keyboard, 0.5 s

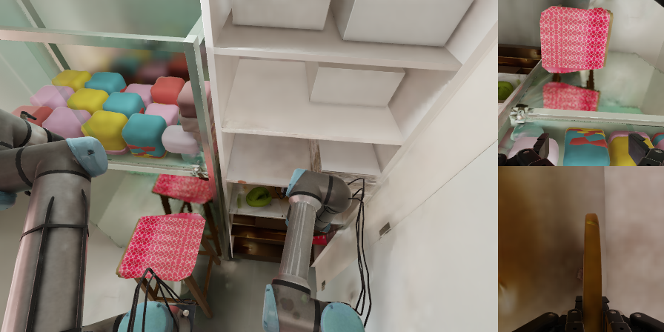R 319 1141 838, 16 50 85, 10 -87 49, 20. L -463 515 434, 1 90 44, -100 0 2, 87. Camera 917, 2 77 64, 100 -2 0

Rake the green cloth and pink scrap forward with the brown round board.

R> a26 r7 s79 k2 x20
